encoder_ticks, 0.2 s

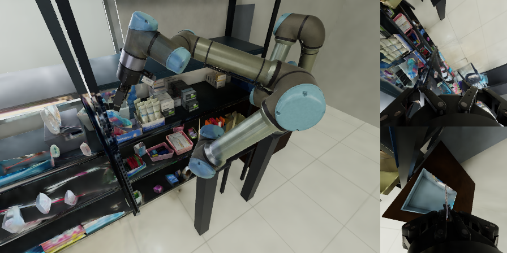R joints 12 -76 143 -190 -70 80, 323 -685 66, 45 -43 -79, 34 -73 59, 5. L joints 130 -126 113 -103 -83 -16, 155 621 409, 24 38 -89, -85 53 0, 88. Camera -482 711 785, 65 -42 -64, -54 -84 1
2190,1184,3679,-119,1247,2954,5,3526,618,3331,871,1105,1870,88

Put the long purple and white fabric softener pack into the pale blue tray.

2140,1341,3599,-217,1360,3110,0,3526,618,3331,871,1105,1870,88
